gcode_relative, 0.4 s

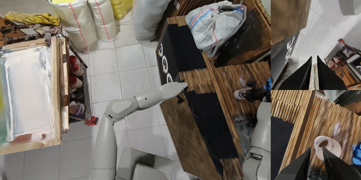R 811 -558 723, 42 18 -89, 64 -75 15, 35. L 678 -15 683, -1 23 -97, -77 62 15, 15. Base. Camera 317 123 1716, 30 11 -95, 26 -97 -3

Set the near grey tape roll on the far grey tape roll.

T1 G91 G1 X-26.9 Y1.8 Z60.8 A-0.3 B-0.9 C-0.3 S36.1
T2 G91 G1 X0.0 Y0.0 Z0.0 A0.0 B0.0 C0.0 S14.3
